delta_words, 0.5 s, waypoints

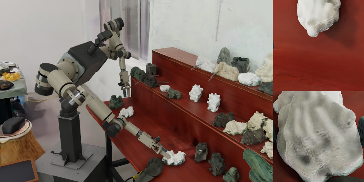R 171 829 1286, 81 49 -32, -15 -35 -92, 68. L -67 741 1907, 15 92 -36, -35 39 85, 75. Camera 861, 0 34 94, 100 0 0

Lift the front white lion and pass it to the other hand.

R left 2 away 6 ccw 1 close 36 L right 0 open 1
